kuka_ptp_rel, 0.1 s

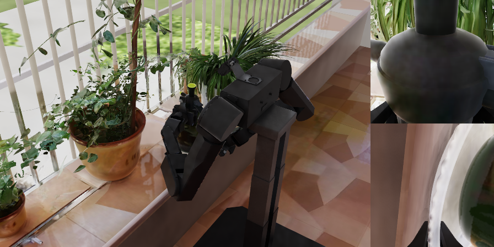R joints 11 43 45 -114 44 19 37, 250 -172 12, 71 21 -67, 65 16 74, 10. L joints 20 -5 -36 92 29 -42 -22, 361 -137 223, 17 -98 -4, -99 -17 0, 64. Camera -594 1212 1268, 49 -67 -56, -81 -59 0

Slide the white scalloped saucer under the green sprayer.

R: PTP_REL {A1 0.08, A2 0.02, A3 0.02, A4 -0.04, A5 0.04, A6 -0.06, A7 0.03}
R: GRIP(0.0)
L: PTP_REL {A1 -0.22, A2 0.00, A3 -0.05, A4 -0.08, A5 -0.10, A6 0.18, A7 -0.24}
L: GRIP(22.9)
